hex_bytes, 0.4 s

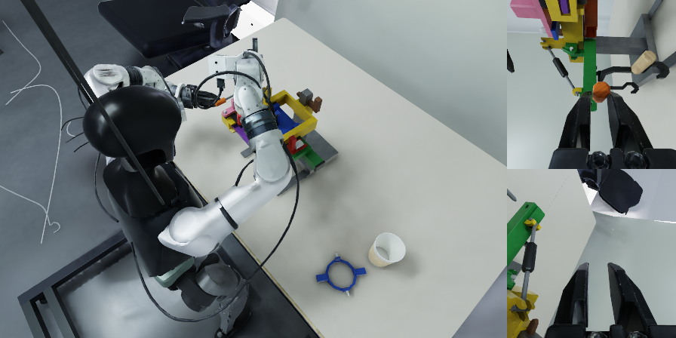R -3 502 621, 2 47 88, -2 -88 47, 16. L -104 656 626, 98 3 -18, -4 100 -2, 14. Camera 824, 0 85 52, 100 0 0

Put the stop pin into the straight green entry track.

800800800800800800CEA7FA7F980580B7F680EFFF
